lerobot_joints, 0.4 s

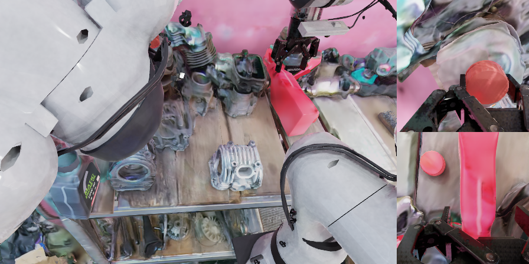R joints 108 -36 -120 -107 -36 107 -2, 523 -505 143, -25 0 -97, -7 100 2, 87. L joints 98 -50 -108 -85 -48 101 -72, 580 -61 235, 0 0 -100, -89 46 0, 56. Camera -107 -6 698, 59 -21 -78, -21 -97 10
{"right_j1.pos": 108.4, "right_j2.pos": -36.2, "right_j3.pos": -120.1, "right_j4.pos": -107.5, "right_j5.pos": -36.0, "right_j6.pos": 107.5, "right_j7.pos": -2.2, "right_grip.pos": 99, "left_j1.pos": 98.2, "left_j2.pos": -50.2, "left_j3.pos": -108.4, "left_j4.pos": -85.2, "left_j5.pos": -47.6, "left_j6.pos": 101.2, "left_j7.pos": -72.2, "left_grip.pos": 64}

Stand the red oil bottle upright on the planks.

{"right_j1.pos": 108.5, "right_j2.pos": -39.2, "right_j3.pos": -123.1, "right_j4.pos": -111.9, "right_j5.pos": -40.3, "right_j6.pos": 113.8, "right_j7.pos": 0.4, "right_grip.pos": 100, "left_j1.pos": 98.2, "left_j2.pos": -50.2, "left_j3.pos": -108.4, "left_j4.pos": -85.2, "left_j5.pos": -47.6, "left_j6.pos": 101.2, "left_j7.pos": -72.2, "left_grip.pos": 18}
